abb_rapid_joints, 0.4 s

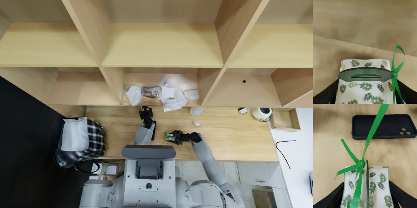R joints 18 -36 13 114 1 -13 61, 356 -118 56, 11 81 -57, 99 -13 0, 56. L joints -2 0 -20 -94 20 29 -41, 605 99 28, 81 22 -54, 26 -96 0, 62. Camera 76 -32 1280, 42 3 -91, 3 -100 -1
T_ROB_R: MoveAbsJ [17.5,-36.4,12.5,113.5,1.3,-13.3,61.1], vmax, fine, tool0;
T_ROB_R: g_MoveTo 55.9;
T_ROB_L: MoveAbsJ [-1.6,-0.4,-20.0,-94.0,19.5,28.9,-40.8], vmax, fine, tool0;
T_ROB_L: g_MoveTo 61.7;

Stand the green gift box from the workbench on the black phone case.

T_ROB_R: g_MoveTo 32.9;
T_ROB_L: MoveAbsJ [-3.2,2.1,-21.1,-100.4,20.1,33.8,-38.3], vmax, fine, tool0;
T_ROB_L: g_MoveTo 32.9;
